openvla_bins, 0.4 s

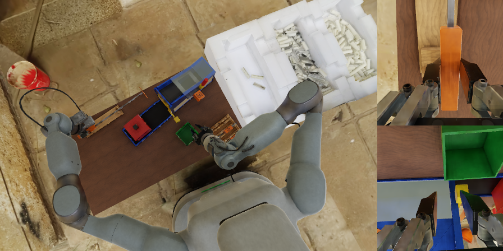R 26 11 1191, -42 -37 83, -73 68 -6, 29. L -511 26 1261, 1 9 100, 59 81 -8, 20. Camera 1493, 0 -9 -100

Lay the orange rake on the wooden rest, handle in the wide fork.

128 128 128 128 128 128 74 126 120 131 129 128 131 0
